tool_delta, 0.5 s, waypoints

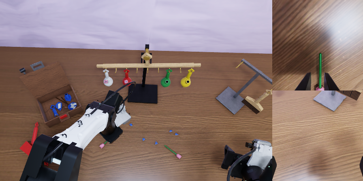R 360 665 131, 16 63 76, 98 0 -21, 96. L -91 809 231, 1 100 2, 71 0 -70, 18. Camera 849, 2 88 47, 100 -2 0

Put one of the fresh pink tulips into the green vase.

R500500500500500500500 L496501517501500499500
